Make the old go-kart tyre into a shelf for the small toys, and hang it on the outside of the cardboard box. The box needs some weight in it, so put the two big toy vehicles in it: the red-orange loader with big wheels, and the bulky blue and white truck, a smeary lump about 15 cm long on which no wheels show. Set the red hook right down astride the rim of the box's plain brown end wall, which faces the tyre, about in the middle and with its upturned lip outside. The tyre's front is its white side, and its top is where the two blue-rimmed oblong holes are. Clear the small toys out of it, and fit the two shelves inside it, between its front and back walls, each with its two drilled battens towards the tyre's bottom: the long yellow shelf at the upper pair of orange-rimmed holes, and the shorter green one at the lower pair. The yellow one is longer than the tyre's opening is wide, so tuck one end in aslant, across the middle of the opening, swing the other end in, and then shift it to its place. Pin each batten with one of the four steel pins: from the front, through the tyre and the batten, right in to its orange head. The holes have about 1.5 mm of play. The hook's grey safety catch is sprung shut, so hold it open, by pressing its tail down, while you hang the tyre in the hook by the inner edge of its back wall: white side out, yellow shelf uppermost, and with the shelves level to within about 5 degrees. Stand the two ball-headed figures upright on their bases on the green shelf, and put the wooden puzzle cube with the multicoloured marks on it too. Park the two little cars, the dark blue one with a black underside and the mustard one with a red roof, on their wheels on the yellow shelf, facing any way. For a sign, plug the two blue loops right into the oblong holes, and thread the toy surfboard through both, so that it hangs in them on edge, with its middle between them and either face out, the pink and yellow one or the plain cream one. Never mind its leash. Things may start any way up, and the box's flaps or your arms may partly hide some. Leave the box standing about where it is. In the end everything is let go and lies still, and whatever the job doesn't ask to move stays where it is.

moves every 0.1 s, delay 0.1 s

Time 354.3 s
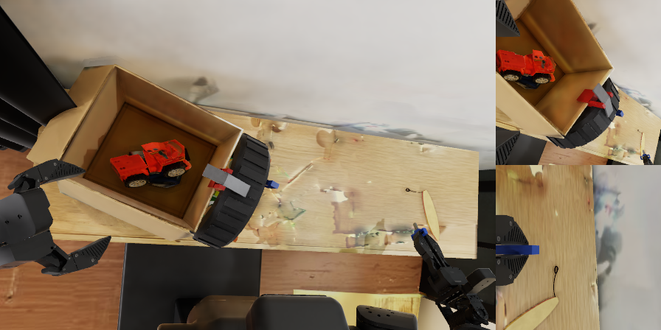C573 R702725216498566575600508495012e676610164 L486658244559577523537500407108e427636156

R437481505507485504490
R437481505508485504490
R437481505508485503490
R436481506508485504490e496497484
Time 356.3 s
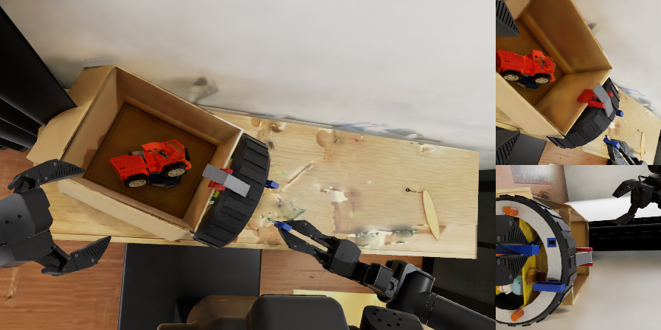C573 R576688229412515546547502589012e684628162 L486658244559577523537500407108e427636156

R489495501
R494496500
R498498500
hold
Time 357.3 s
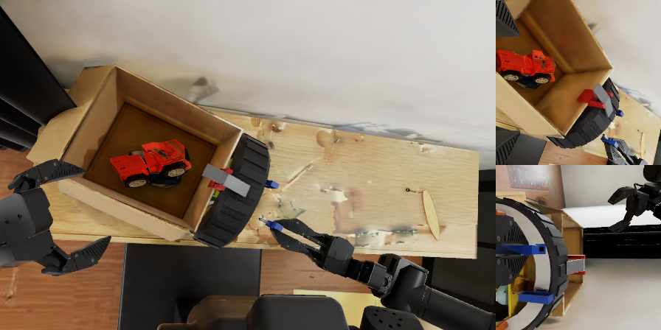C573 R571686230411513543544501590012e685632164 L486658244559577523537500407108e427636156

R496499501501499500490
R496499502
R495499502
R495499501
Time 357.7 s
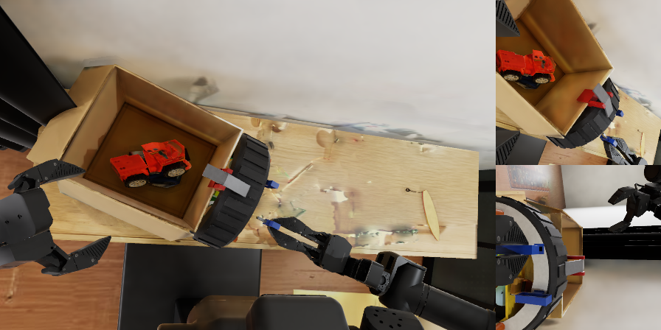C573 R569686230410513543543500590012e686634164 L486658244559577523537500407108e427636156

R496499501
R496499502
R495499502
R496499502
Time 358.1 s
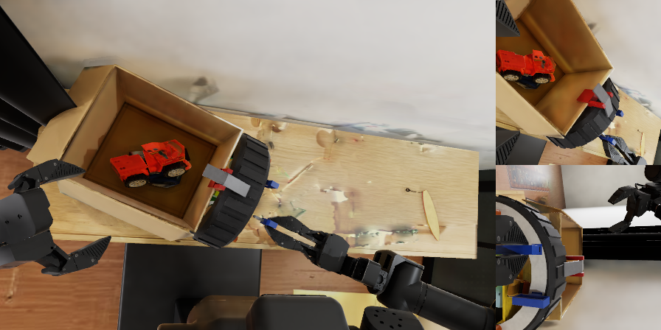C573 R567686231410513543543500590012e686636165 L486658244559577523537500407108e427636156

R496499502
R496499502
R496499501
R496499502
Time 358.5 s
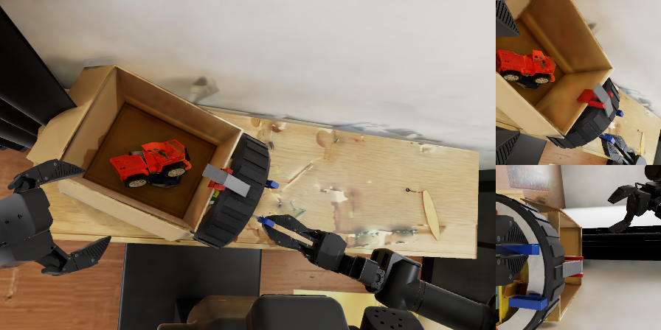C573 R566686232410513543543500590012e687638166 L486658244559577523537500407108e427636156

R496499502e501503507
R497499501e500501506
R496500501
R495500502
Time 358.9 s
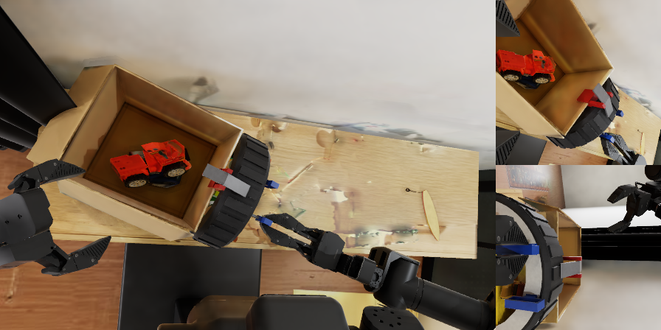C573 R565685233410513543543500590012e687639168 L486658244559577523537500407108e427636156

R497500501
R497500501
R496500502
R495500502
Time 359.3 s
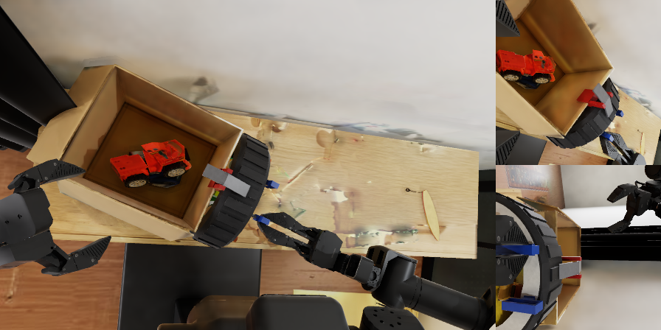C573 R563685233410512543543500590012e687641169 L486658244559577523537500407108e427636156

R497500501
R497500502
R496500502
R496500502
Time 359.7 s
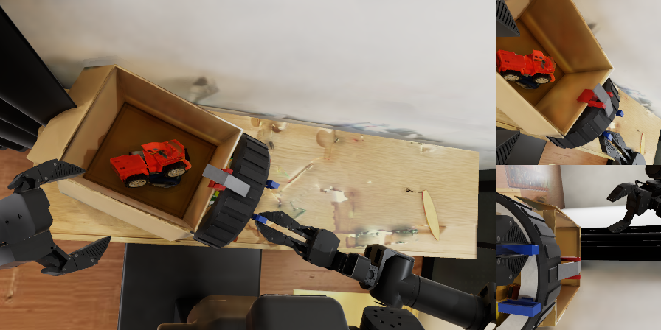C573 R561685234410512543543500590012e688643170 L486658244559577523537500407108e427636156

R497500501
R497500502
R496500502
R496500502
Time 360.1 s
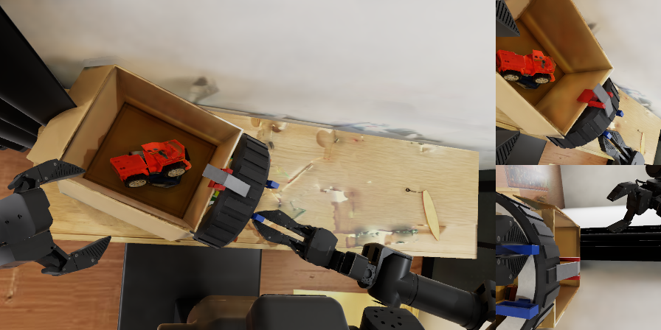C573 R560685235410512542543500590012e688646170 L486658244559577523537500407108e427636156

R500500500
R500500500
hold
hold
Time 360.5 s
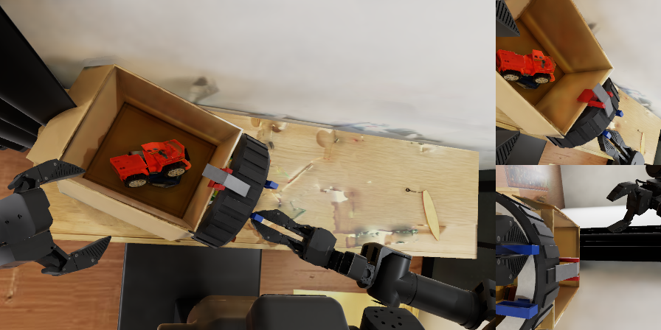C573 R559685235410512543543500590012e688646171 L486658244559577523537500407108e427636156

hold
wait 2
R499500501
R499500501500500500518
R500500500500500500518
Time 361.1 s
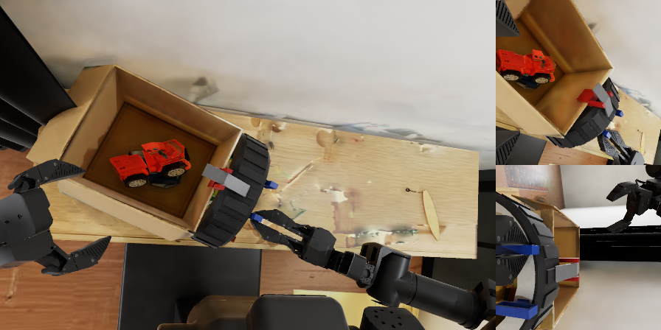C573 R559685235410512542543500590013e688647171 L486658244559577523537500407108e427636156

R500500500500500500515
R500500500500500500506
hold
hold
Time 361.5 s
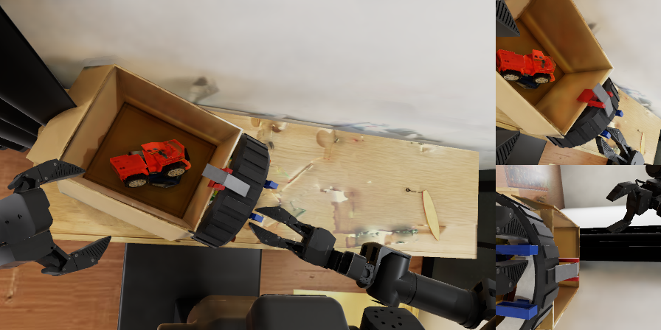C573 R559685235410512542543500590028e688646171 L486658244559577523537500407108e427636156

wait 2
R507498497
R514496493
R523496489
R526496488
R523500491
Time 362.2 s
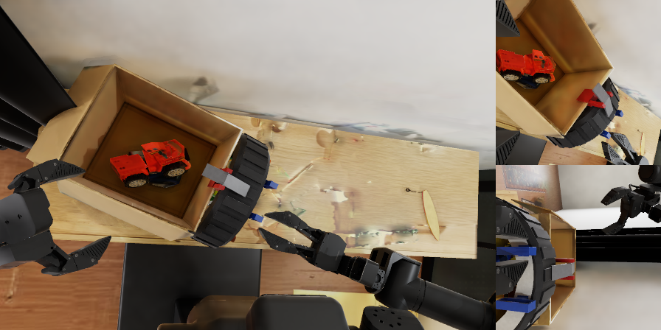C573 R565681232410511542542500591028e686636167 L486658244559577523537500407108e427636156

R519500492
R516499493
R513500495e492479501
R511500496e494483504
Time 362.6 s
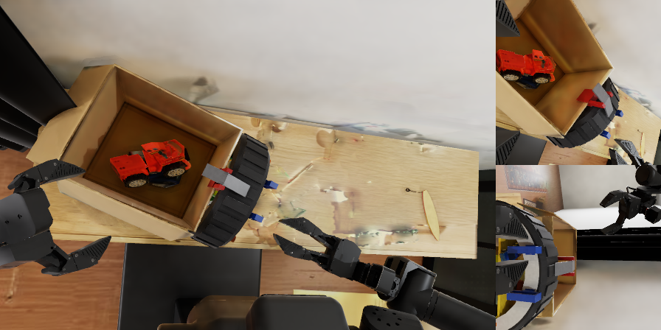C573 R571680229410512542543500590028e683625163 L486658244559577523537500407108e427636156

R509501496
R507501496
R506501497
R505501497
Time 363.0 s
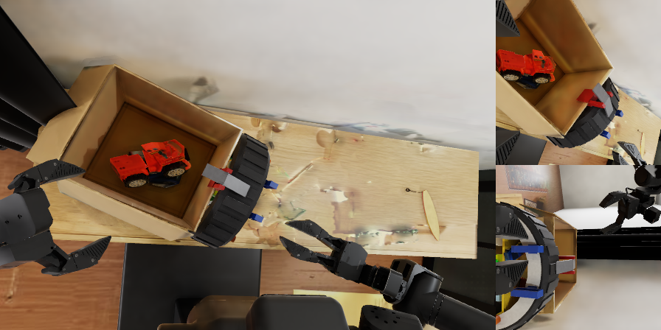C573 R575679227410512543543500590028e681619163 L486658244559577523537500407108e427636156

R505500497
R505500497
R504501498
R503501498e499496506
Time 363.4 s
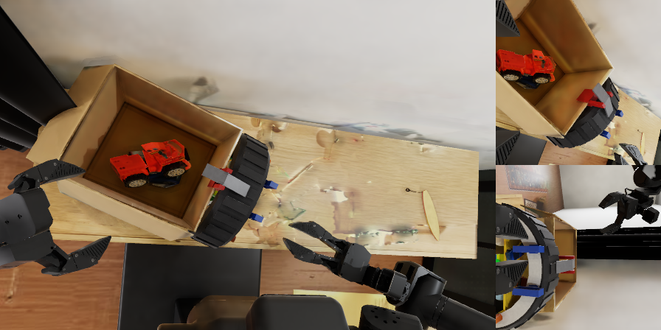C573 R577679227410512543543500590028e680617163 L486658244559577523537500407108e427636156

R501501499e499497506
R500502499
hold
hold
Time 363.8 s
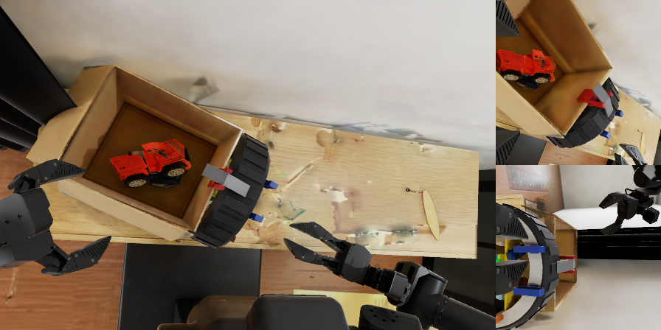C573 R577679226410512543543500590028e679616164 L486658244559577523537500407108e427636156

hold
R505503500502497497534
R509504500505494494535
R515505502508491491526
R518506502510489489509
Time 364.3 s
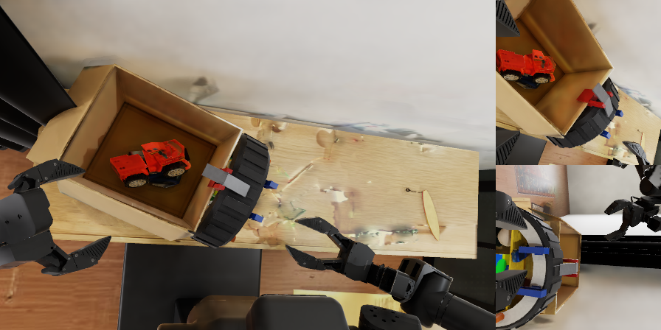C573 R579680226408515537537494593057e678614164 L486658244559577523537500407108e427636156

R525509503513485485500
R530510504516482482500
R534510506517482480500
R534510505517481481500e498496503
